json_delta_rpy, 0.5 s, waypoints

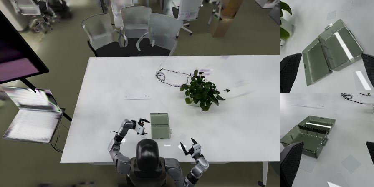R 164 -284 181, 90 35 -26, 35 -94 -6, 82. L 265 -12 180, 1 -87 -50, -77 31 -55, 82. Camera -89 29 1192, 55 1 -83, 0 -100 -2

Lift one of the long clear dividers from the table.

{"left": {"position": {"x": -33.3, "y": -40.8, "z": -42.0}, "rotation": {"roll": 24.3, "pitch": -12.6, "yaw": -33.2}}}
